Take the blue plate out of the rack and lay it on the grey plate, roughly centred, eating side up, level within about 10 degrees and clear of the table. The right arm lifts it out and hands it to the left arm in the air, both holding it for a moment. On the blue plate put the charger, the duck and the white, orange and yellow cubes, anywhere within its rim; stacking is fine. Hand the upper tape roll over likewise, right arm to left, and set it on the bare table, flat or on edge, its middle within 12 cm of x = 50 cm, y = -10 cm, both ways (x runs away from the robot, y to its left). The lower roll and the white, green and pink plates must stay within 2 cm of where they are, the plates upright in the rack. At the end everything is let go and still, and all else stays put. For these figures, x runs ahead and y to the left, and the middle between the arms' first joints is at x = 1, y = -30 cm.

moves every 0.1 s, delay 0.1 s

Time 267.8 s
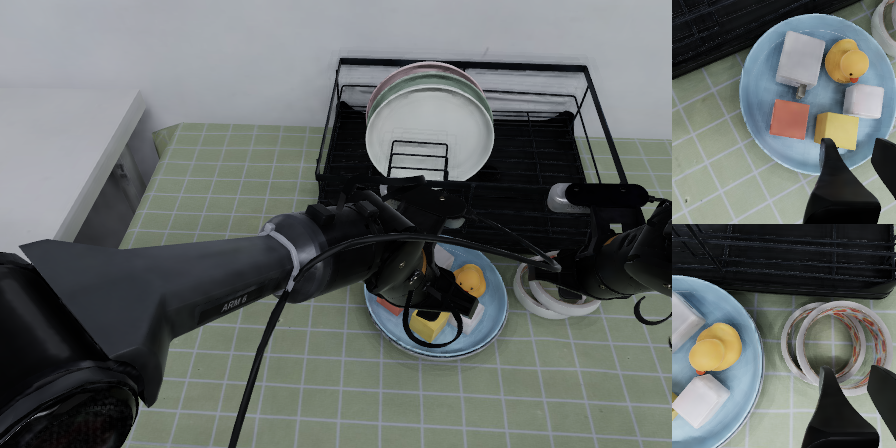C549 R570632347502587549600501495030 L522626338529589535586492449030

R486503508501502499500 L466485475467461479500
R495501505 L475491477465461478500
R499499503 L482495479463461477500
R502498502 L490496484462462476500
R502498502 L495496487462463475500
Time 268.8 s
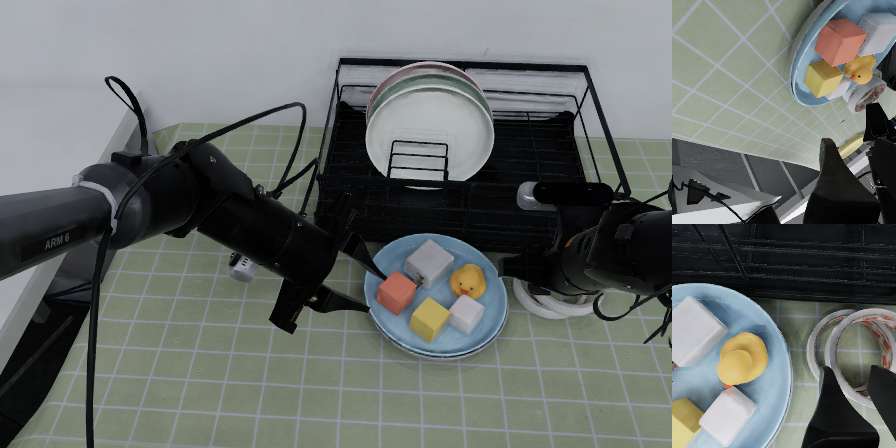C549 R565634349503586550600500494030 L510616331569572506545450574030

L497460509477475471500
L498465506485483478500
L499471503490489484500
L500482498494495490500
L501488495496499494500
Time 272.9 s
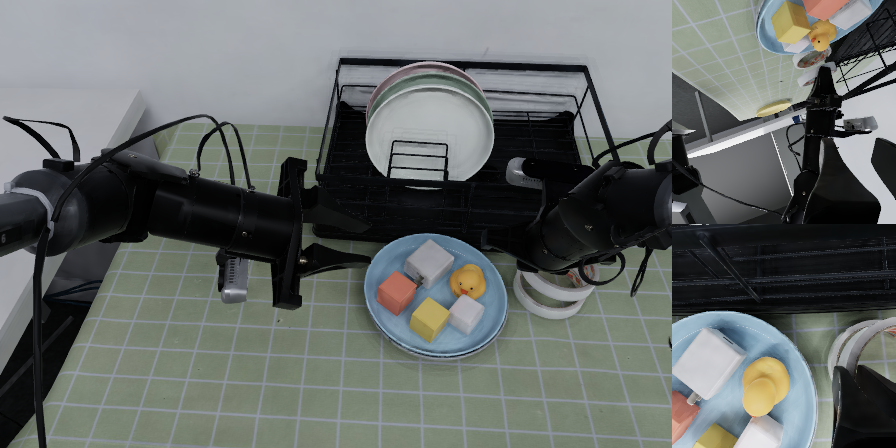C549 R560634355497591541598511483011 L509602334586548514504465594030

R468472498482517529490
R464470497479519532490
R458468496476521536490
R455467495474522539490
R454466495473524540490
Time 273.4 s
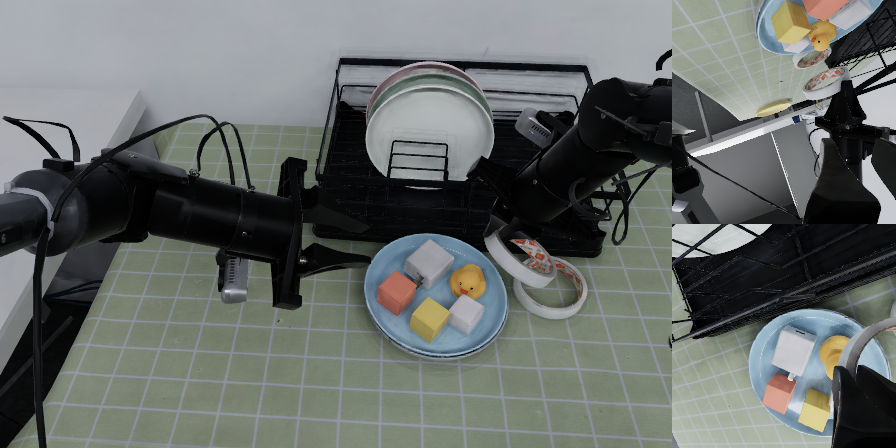C549 R547622356466591523578541452011 L509602334586548514504465594030

R453464497473525541490
R453463498473525542490
R453462499473525542490
R457464499475522538490
R461467499477519534490
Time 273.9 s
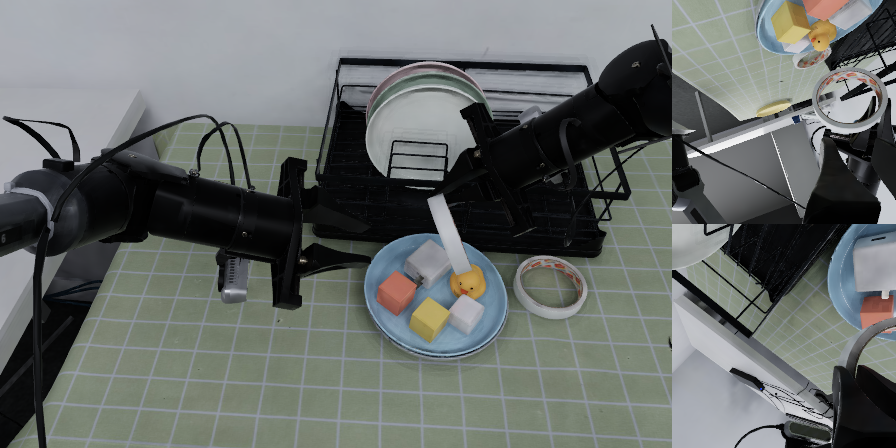C549 R529609357427567516526548416011 L509602334586548514504465594030

R472477497483514526490
R479485496487509518490
R487492496492504510490
R492496496496502505490
R494499496497500503490
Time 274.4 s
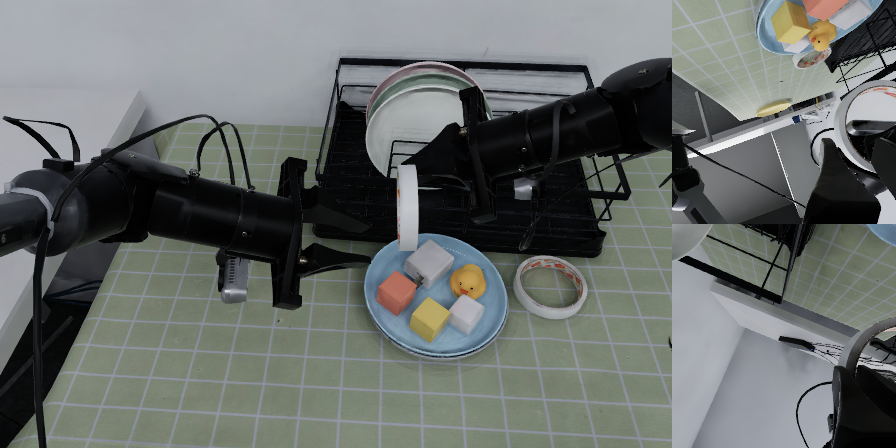C549 R520601358415548520498536407010 L509602334586548514504465594030

R495499496498500502490
R495499496
R495499496
R496499497
R498499498
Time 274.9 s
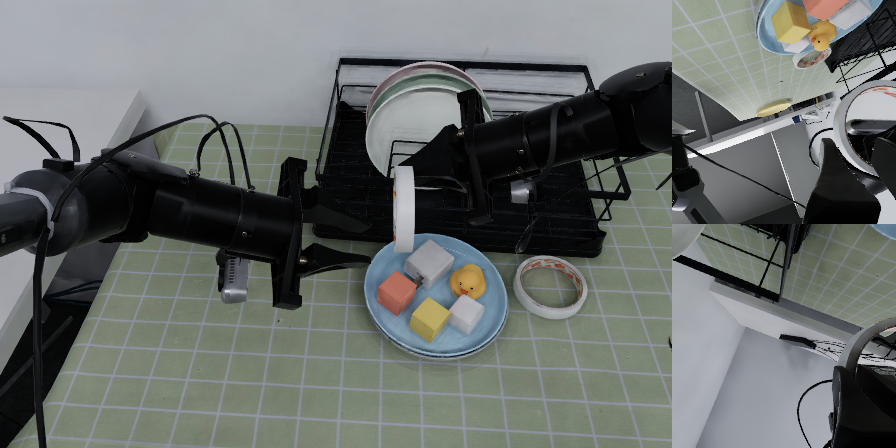C549 R519601357414547520497534406010 L509602334586548514504465594030

hold
hold
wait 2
L505503501
L510505502
L520510505
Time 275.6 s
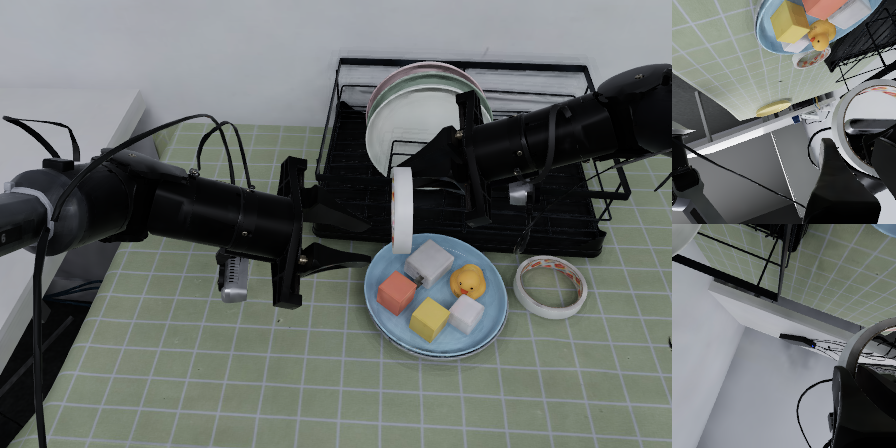C549 R519601357414547520497534406010 L509602334587548515504465594030

L528517507500500499500
L526520507
L521518507
L512513505
L506510504
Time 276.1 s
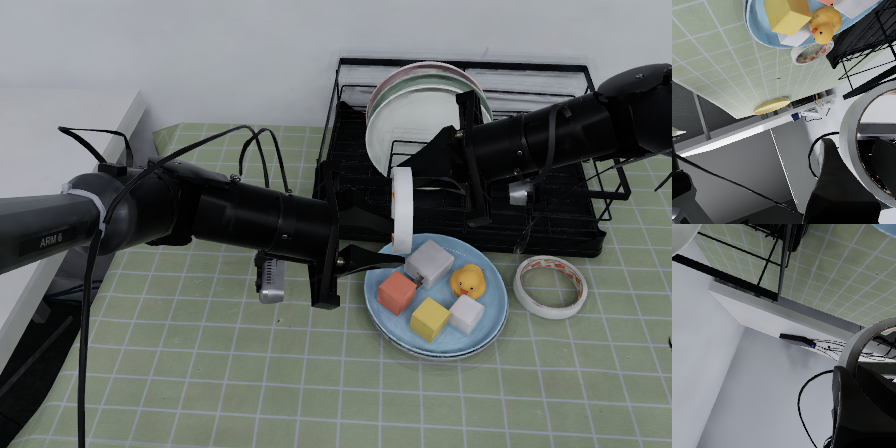C549 R519601357414547520497534406010 L518605336588546514503465594030

L503509502
L502508502
L502508501
L502508501
L501507501500500501470
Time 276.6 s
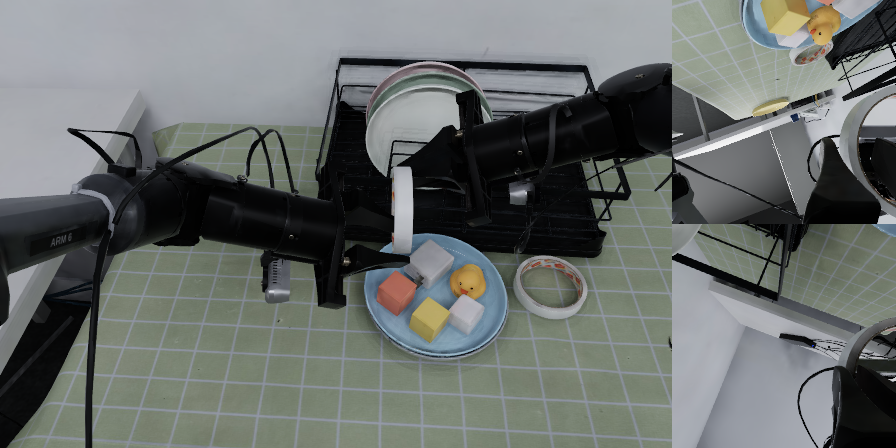C549 R519601357414547520497534406010 L519606337587546514503465594030

L500504501500500501470
L500502500500500501485
L500501500501500500490
L500501500501500500490
L500501500501500501490
R500500500499500500518
R500500500499500500518
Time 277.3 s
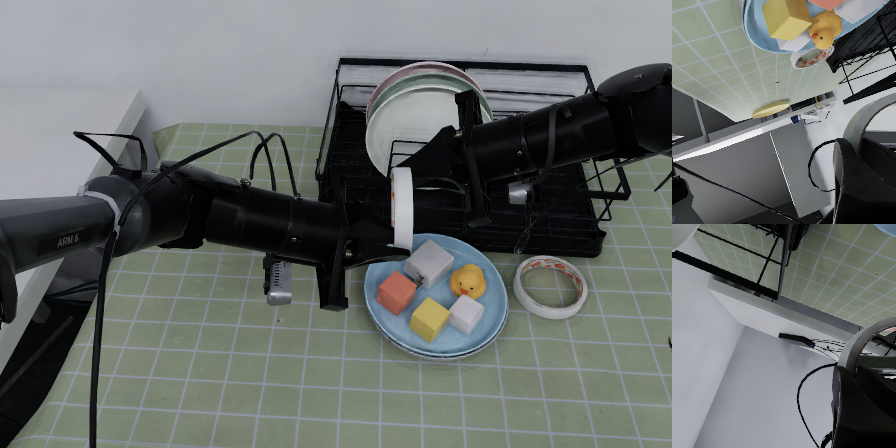C549 R519601357414547519498535406012 L519607337587547515503465594011

R500499500499500500513
hold
R504497499 L499499498
R508496498 L500499498
R521490502503502499500 L496503501502502502491
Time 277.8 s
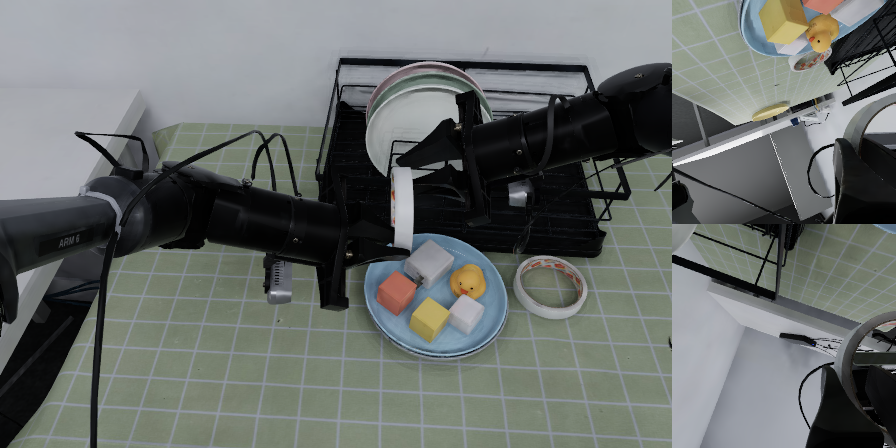C549 R519600356413546519496532405027 L519608337587548516503464593011

R534487506504505498500 L493506504506503504491
R553483515506512497532 L482517512516508512491
R564481522508517495532 L473526520526512518491
R567482526509521495518 L460534531535517525491
R566483529510522494500 L453538536540520529491
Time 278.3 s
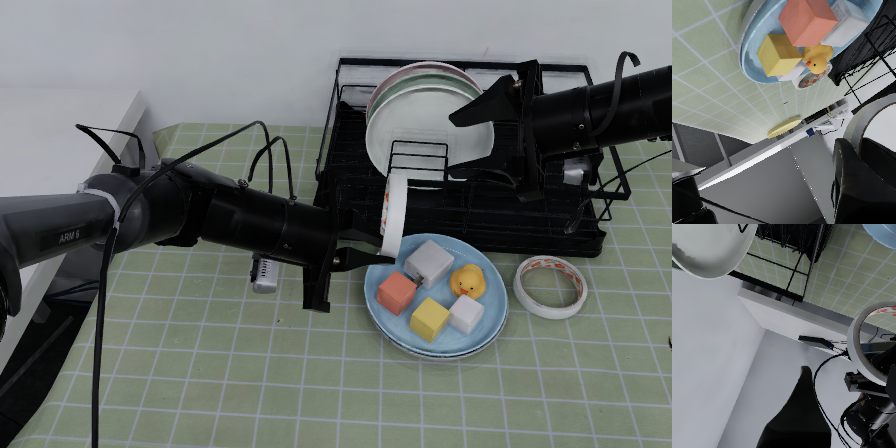C549 R535592361417546533485538409058 L514614340582555516518449584011

R551489522507517495500 L448538538541523532491
R537494516505512496500 L445537539541526534491
R521499508503507497500 L443533539539528535491
R512503504502504497500 L440530539537529536491
R507504502501502498500 L439526539535531537491
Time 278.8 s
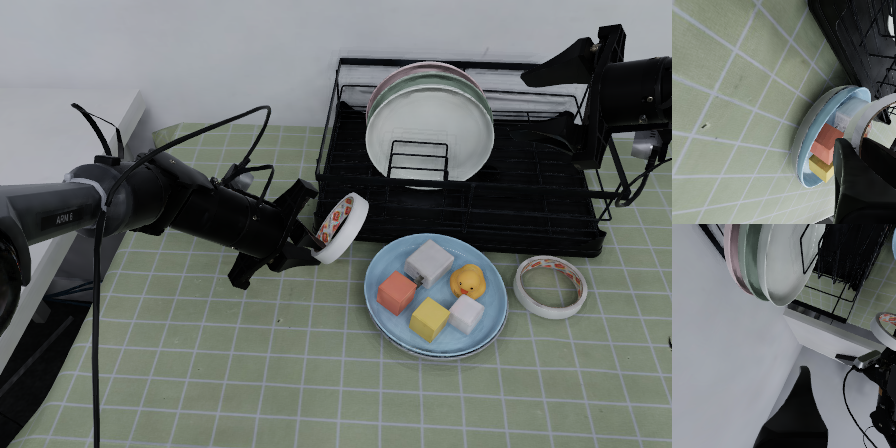C549 R550587367427545551470545416059 L493629354561575526567434534011

R506504502 L437523539533532538491
R506503503 L437520538531533538491
R506503503 L437518537529533538491
R505503502 L445520533524529534491
R504503501 L453522529520525529491
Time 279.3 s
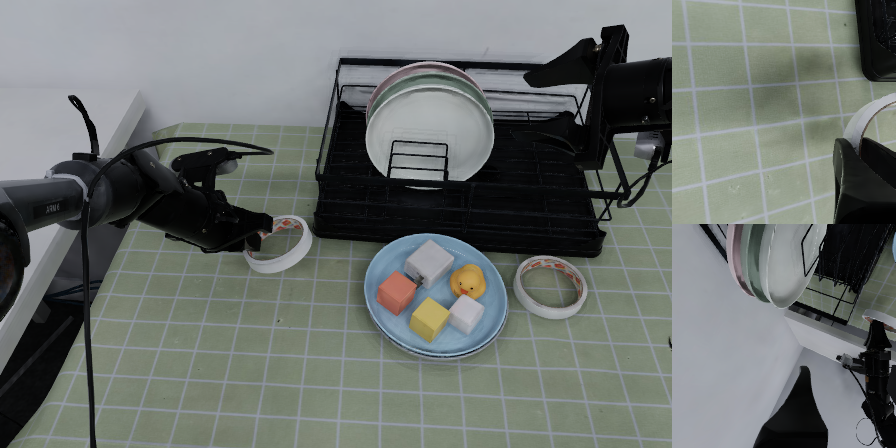C549 R551587367427546551470546416059 L469639368535586538593474473011

R502502501 L468523521513517520491
L479524515509510513491
L489516510505504506491
L493510508504501503491
L495503506
